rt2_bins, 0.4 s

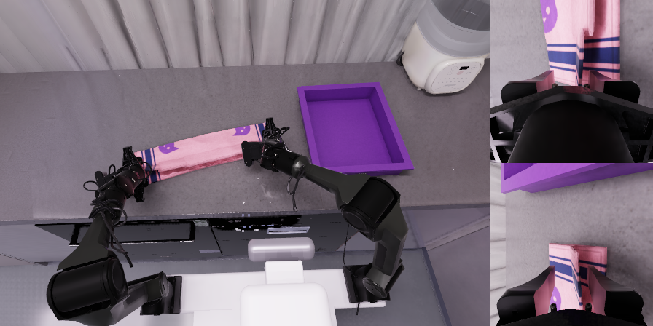R 427 -62 55, 70 -11 -71, -72 -10 -69, 41. L 348 356 56, 68 6 -73, -72 -9 -68, 40. Camera -86 43 817, 50 -1 -87, -5 -100 -2

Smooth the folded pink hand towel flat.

0 89 99 163 175 141 99 120 121 129 146 174 145 91 119
